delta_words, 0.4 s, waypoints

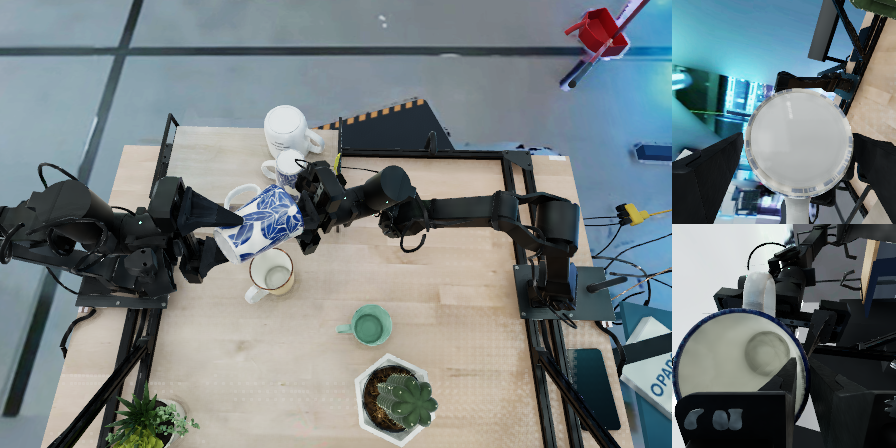R -100 542 204, -85 -33 -40, -29 94 -17, 7. L -139 487 170, 99 10 -1, -10 97 -22, 79. Camera 899, -1 93 36, 100 1 0

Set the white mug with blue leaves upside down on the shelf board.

R right 0 close 7 L right 1 close 50
